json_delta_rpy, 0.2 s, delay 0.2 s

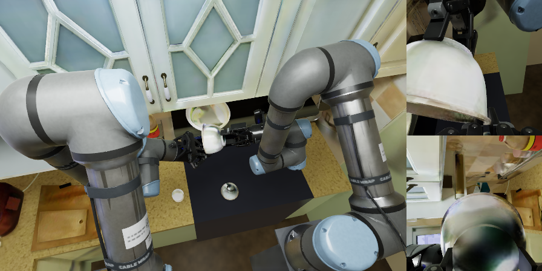R 453 -151 783, 23 93 -27, -7 -26 -96, 72. L 412 -77 746, 8 -80 -59, -99 2 -17, 11. Camera -2 26 1561, 52 -11 -85, -20 -98 0

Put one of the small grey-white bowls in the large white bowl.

{"right": {"grip": 0.43}, "left": {"position": {"x": -0.3, "y": 0.1, "z": -0.5}, "grip": 0.00}}
